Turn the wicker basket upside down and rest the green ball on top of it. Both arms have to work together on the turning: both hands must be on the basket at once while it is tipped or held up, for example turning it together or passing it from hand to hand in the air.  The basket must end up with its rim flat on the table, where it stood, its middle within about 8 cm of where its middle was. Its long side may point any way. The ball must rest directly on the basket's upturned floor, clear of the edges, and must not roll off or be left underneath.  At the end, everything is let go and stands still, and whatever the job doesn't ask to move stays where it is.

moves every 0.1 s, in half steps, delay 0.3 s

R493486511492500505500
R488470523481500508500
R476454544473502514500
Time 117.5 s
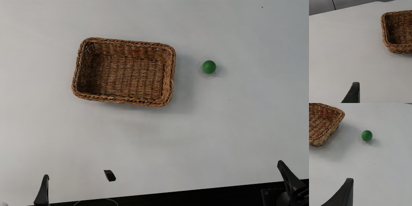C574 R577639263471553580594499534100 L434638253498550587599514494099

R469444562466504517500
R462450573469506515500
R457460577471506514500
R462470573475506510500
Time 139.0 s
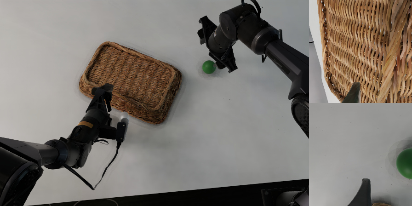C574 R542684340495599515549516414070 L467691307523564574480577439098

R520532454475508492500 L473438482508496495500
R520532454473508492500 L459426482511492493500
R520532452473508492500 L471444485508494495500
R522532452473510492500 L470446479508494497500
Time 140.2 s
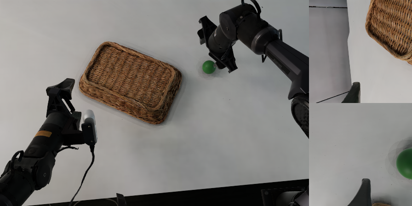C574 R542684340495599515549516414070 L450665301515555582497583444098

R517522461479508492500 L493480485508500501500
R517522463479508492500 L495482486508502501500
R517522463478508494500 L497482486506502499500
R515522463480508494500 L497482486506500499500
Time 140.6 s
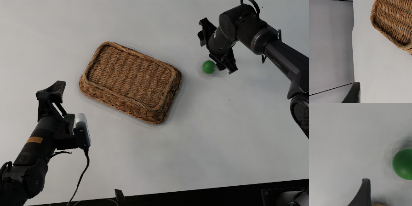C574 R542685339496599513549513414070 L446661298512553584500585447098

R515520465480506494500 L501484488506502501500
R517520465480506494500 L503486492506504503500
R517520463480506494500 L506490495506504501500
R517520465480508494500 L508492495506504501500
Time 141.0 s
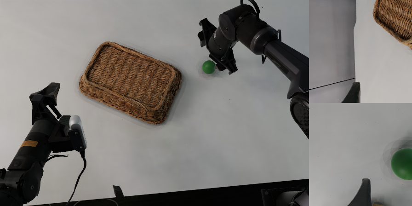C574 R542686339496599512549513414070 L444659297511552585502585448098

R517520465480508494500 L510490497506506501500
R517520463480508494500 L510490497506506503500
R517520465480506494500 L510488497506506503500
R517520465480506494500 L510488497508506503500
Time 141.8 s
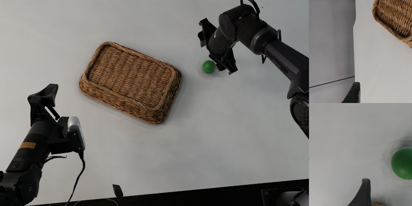C574 R542686339496599512549513414070 L443659296510552585502585447098

R515520465480506494500 L510488499508506503500
R517520463480506494500 L510488499508506503500
R500500500500500500500 L500500500500500500500
hold
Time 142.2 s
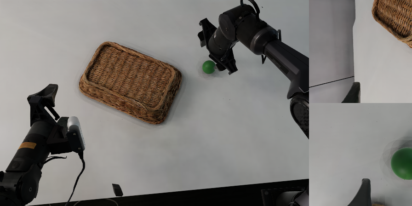C574 R542686339496599512548513413070 L443659296510552585503585447098

R503502494
R510508481490502497500 L508496501
R512512475486502495500 L508494501
R512512475486504495500 L508494501
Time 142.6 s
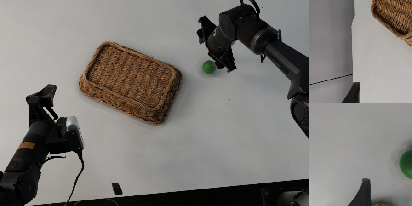C574 R541685341494599516549517414070 L442660296509553584503584446098

R512514473484504495500 L510494501
R514514473484504495500 L510494501504504502500
R514514473484504495500 L510494501504506502500
R514514473484504495500 L512494501504506502500
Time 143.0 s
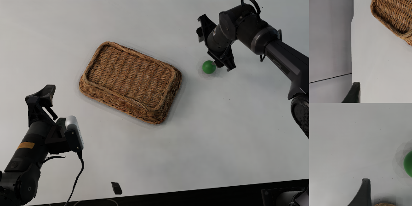C574 R541684342493598518549519415070 L442660296509553584504584446098

R514514473484504495500 L512494501504506500500
R514514473484504495500 L512494501504506502500
R512512477486504495500 L512494501504506502500
R510510481488504495500 L512494501504506502500
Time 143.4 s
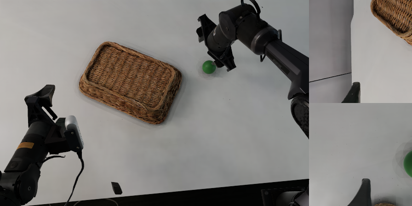C574 R541684342493598518549519415070 L442660296508553584505584446098

R505508488492502497500 L512494501504506502500
R505508492 L512494501504506500500
R505508492 L512494501504506502500
R505508492 L512494501504506500500
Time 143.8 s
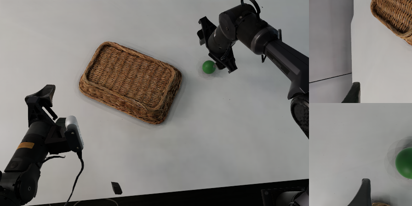C574 R542685340495599514550515414070 L442660296509553584504584446098

R503508492 L512494501504506502500
R503508492 L512494501504506502500
R503508492 L510494501504506502500
R505508492 L510492501504506502500
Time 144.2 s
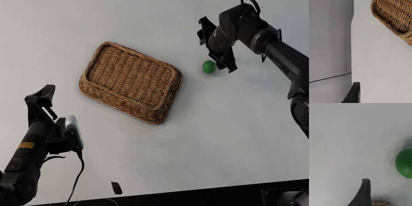C574 R542685340495599514550514414070 L442660296509553584505584446098

R507516485490504497500 L512494501504506502500
R515530467482508494500 L512494501504506502500
R517536461479508492500 L512492503504506502500
R515528467482508494500 L512492503504506502500
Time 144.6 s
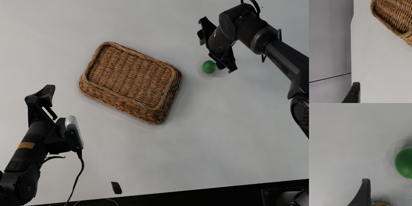C574 R542685340495599513550514414070 L442660295509554584505584446098

R512518477488506497500 L512492503504506502500
R507512485492504497500 L512492503506506503500
R505508488494502497500 L512490503506506501500
R505508490 L512490503506504501500
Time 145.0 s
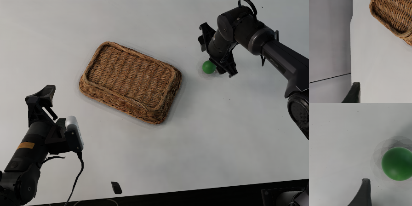C574 R543688336498600507548507413070 L442660295509554584504584446098

R505508490 L512490503506504501500
R505508492 L512490503506506503500
R505506492 L510490503506506503500
R505508492 L512490503506506503500
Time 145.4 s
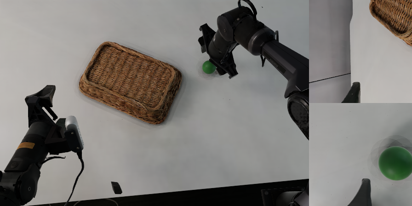C574 R543688335498600506548506412070 L442660295509554584504584446098

R505506492 L512490503506506503500
R505506492 L512490503506506503500
R505506492 L512490503506506503500
R505506492 L512492503506506503500
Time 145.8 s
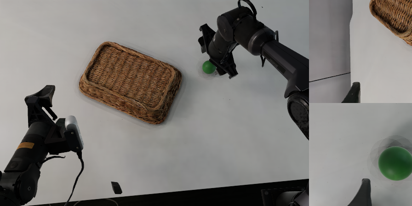C574 R543688335498600506548506412070 L442660295508554584505584445098

R505506492 L512492503506506501500
R505506492 L512490503506506501500
R503506494 L512490503506506501500
R502504496 L512490503506506503500
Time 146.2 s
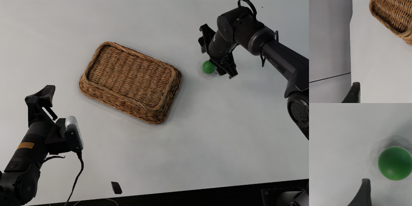C574 R544688335498600505548505412070 L442660295508554584504584446098

R502504496 L512492503506506503500
R502504496 L512492503506506503500
R500504496 L512490503506506503500
R500502498 L512490503506504503500
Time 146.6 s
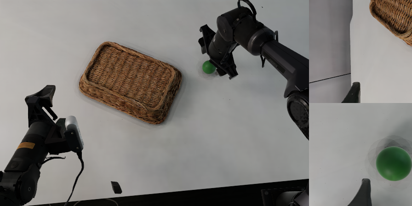C574 R544689335499600504547505412070 L442660295509554584504584446098

L512490503506504503500
L510490503506504501500
L512490503506506501500
L514490503506506501500
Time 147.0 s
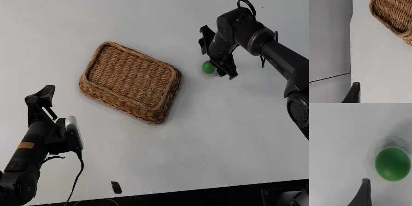C574 R544689335499600504547504412070 L441660295508554584504584446098

L514490503506506503500
L512490503506506503500
L512490503506506503500
L512490503506506501500
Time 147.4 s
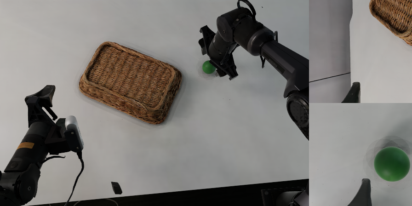C574 R544689334499600504547504412070 L442660295508554584505584445098

L512490503506506503500
L512490503506506503500
L514492503506506503500
L512492503506506503500
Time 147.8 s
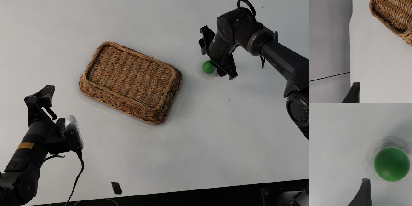C574 R544689334499600504547503412070 L441660295508554584505584445098

L512490503506506501500
L512490503506506501500
L512490503506506503500
L512490503506506503500
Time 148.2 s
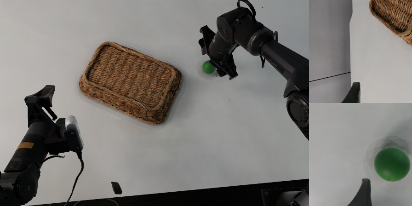C574 R544689334499600504547504412070 L441660295508554584505584445098

L512490503506506503500
L512490503506506503500
L512492503506506503500
R502528502 L512492503506506503500
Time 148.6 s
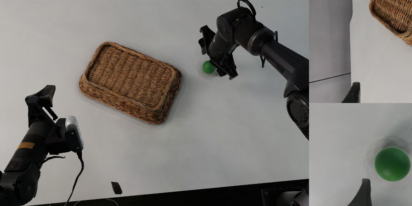C574 R544689334499600504547504412070 L442660295509554584504584446098

R502554504 L512490503506506501500
R502576504 L512490503506506501500
R503584506 L512490503506504501500
R504572504 L512492503506506503500
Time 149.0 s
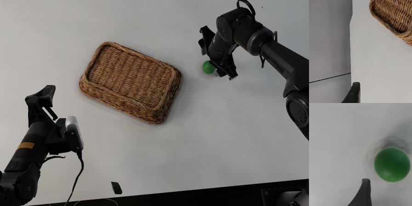C574 R544691334499600503547503412070 L442660295509554584504584445098

R501556506 L510492503506506503500
R502532504502502502460 L510490503506504503500
R502514502502502502460 L512490503506504501500
R504506502502502500460 L512490503506506503500
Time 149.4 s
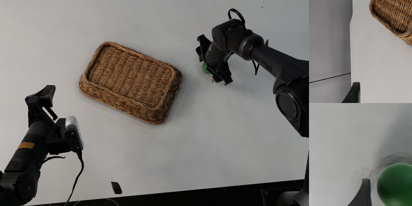C574 R544703335499600502547502412070 L442660295509554584504584446098

R504504500502500500460 L512490503506506501500
R502504500502500500460 L512490503506506501500
R502504500502500500460 L512490503506506503500
R500472500 L512490503506506503500
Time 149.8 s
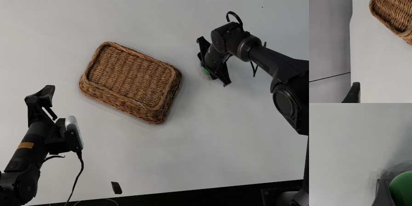C574 R544705335499600503547503412043 L441660295508554584504584445098

R496442498502496500490 L512492503506506503500
R478406496506484501490 L512492503506506503500
R462382495508472501490 L512490503506506503500
R443390491510458501490 L512490503506506503500
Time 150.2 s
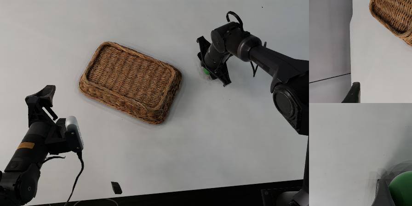C574 R544705335499600503546503411043 L442660295509554584504584446098

R433410488512450499490 L512490503506506503500
R431436486512446497490 L512490503506504501500
R431450486512446497490 L512490503506504501500
R433458486514446497490 L510490503506504501500
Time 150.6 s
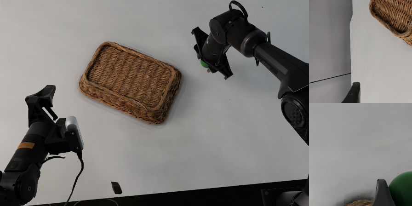C574 R538688334498600506558506418043 L442660295509554584504584446098

R435464488514446497490 L512490503506506503500
R433468490514446497490 L512490503506506503500
R433472490514444497490 L512490503506506503500
R433480490514444497490 L512490503506506503500
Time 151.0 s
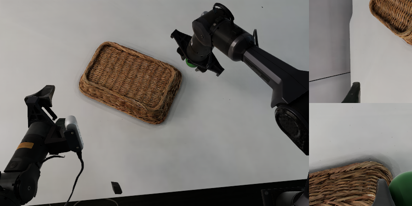C574 R528682332496600509576509435043 L441660295508554584505584445098

R433490488514444497490 L512490503506506503500
R433494488514446497490 L512492503506506503500
R433494490514446497490 L510492503506506501500
R428494492514446497490 L508492503
